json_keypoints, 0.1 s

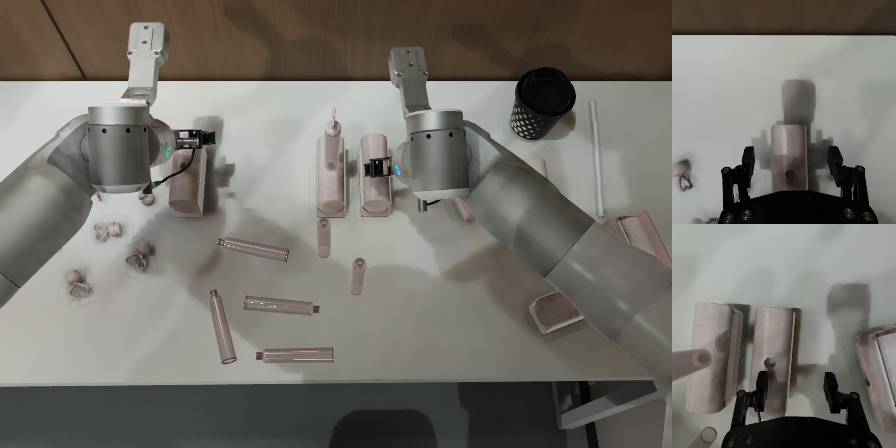R 600 -93 84, 45 5 -89, 10 -100 -1, 52. L 632 218 108, 57 1 -82, 2 -100 0, 68. Camera 146 3 872, 42 -1 -91, 1 -100 2
{"right": {"points": [546.8, -99.9, 191.5, 596.9, -57.2, 84.8, 604.0, -129.3, 84.0]}, "left": {"points": [563.7, 216.4, 206.1, 633.1, 173.8, 107.5, 631.2, 262.2, 107.6]}}

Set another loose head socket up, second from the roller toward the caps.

{"right": {"points": [539.8, -138.9, 193.5, 589.8, -93.3, 88.2, 601.8, -163.8, 87.6]}, "left": {"points": [563.8, 216.7, 206.2, 633.2, 173.1, 107.7, 631.3, 263.1, 107.7]}}
